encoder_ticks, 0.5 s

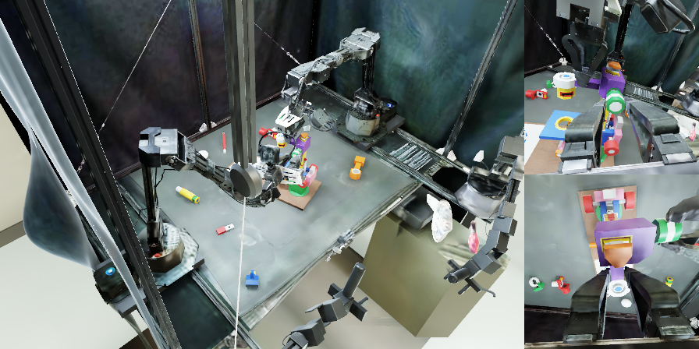R joints 2 14 -16 1 90 -101, -19 -32 228, -1 2 -100, -24 97 2, 17. L joints -31 7 41 124 65 -162, -86 11 225, 30 -95 3, -92 -28 26, 23. Camera -682 661 1017, 54 -46 -71, -66 -75 0
2071,2210,1867,2055,3069,902,17,1695,2128,2513,3462,2790,205,23

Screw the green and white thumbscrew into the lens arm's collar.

2071,2210,1867,2055,3070,902,0,1710,2121,2510,3473,2773,206,0
